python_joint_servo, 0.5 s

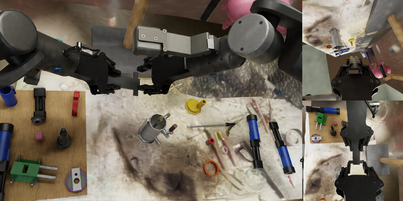R joints 113 27 -100 -97 68 51 30, 436 47 255, 25 46 -86, 97 -4 26, 37. L joints -88 60 86 -99 135 -16 54, 448 102 222, 16 -74 -66, 96 -4 27, 28. Camera 154 193 707, 43 -30 -85, -11 -95 28
right.servo_j([1.966, 0.479, -1.753, -1.697, 1.186, 0.888, 0.527])
right.gripper.move(0.037)
left.servo_j([-1.533, 1.053, 1.505, -1.735, 2.364, -0.280, 0.943])
left.gripper.move(0.028)

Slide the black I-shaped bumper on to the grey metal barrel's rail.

right.servo_j([1.957, 0.604, -1.761, -1.765, 1.214, 0.823, 0.531])
right.gripper.move(0.032)
left.servo_j([-1.520, 1.017, 1.494, -1.631, 2.293, -0.227, 1.017])
left.gripper.move(0.000)
